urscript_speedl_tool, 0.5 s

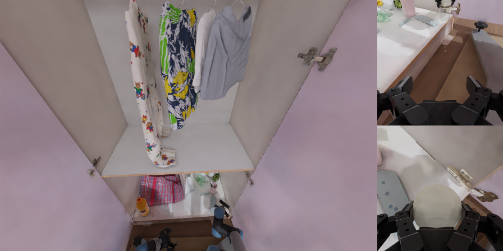R 339 1381 475, 32 88 37, 76 -1 -65, 64. L -104 1338 267, 71 58 39, 48 0 -88, 85. Camera 1463, 1 60 80, 100 -1 0

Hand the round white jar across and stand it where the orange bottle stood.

speedl(in_tool([0.004, -0.002, -0.017, 0.00, 0.00, 0.00]), a=5) # right
rq_move(184) # right
speedl(in_tool([0.000, 0.000, -0.001, -0.01, 0.07, -0.01]), a=5) # left
rq_move(0) # left
